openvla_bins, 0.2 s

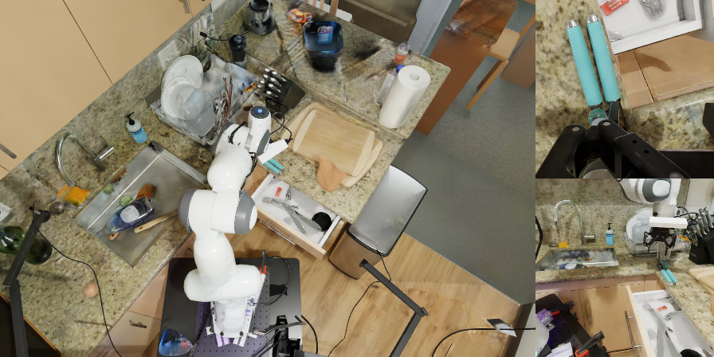R -44 -90 1539, -5 44 90, -79 53 -30, 78. Camera 1617, 0 -45 -89

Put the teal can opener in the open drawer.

138 119 141 127 126 116 224
